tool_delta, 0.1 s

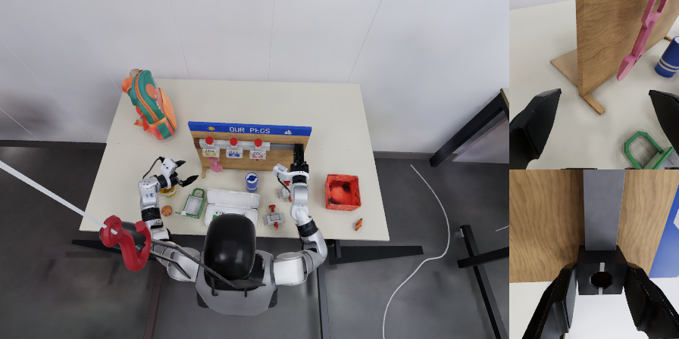R 163 850 513, 4 -3 100, -1 -100 -3, 36. L -244 964 493, 72 35 60, 66 -9 -75, 81. Camera 1069, 1 89 46, 100 -1 0

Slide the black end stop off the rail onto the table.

R492501501502499500464
